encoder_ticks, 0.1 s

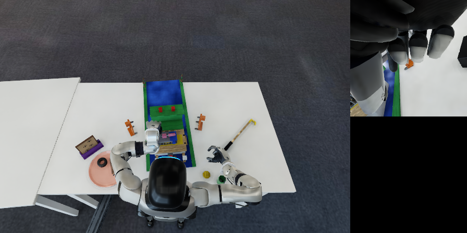R joints -28 -96 83 -15 33 -14 -28, 242 -198 95, 10 70 -70, -99 15 1, 34, tips -14 -74 126, -14 -121 125, -1 -83 78, 13 -85 73, 29 -88 66. L joints -60 37 -70 -17 67 86 -85, 324 60 140, 2 -36 -93, 99 16 -4, 19, tips 21 75 132, 19 106 131, 19 80 82, 32 83 74, 44 86 63. Camera -161 -29 1119, 51 1 -86, 5 -100 2
1733,953,2996,1883,2418,1890,1725,34,-14,-74,126,-14,-121,125,-1,-83,78,13,-85,73,29,-88,66,1367,2468,1253,1852,2812,3024,1079,19,21,75,132,19,106,131,19,80,82,32,83,74,44,86,63

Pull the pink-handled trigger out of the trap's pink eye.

1733,953,2996,1883,2418,1890,1725,31,-13,-74,125,-14,-121,125,-1,-83,78,13,-85,73,29,-88,66,1477,2555,1451,1762,2657,2858,1203,17,21,74,132,19,106,131,19,80,82,32,83,74,44,86,63
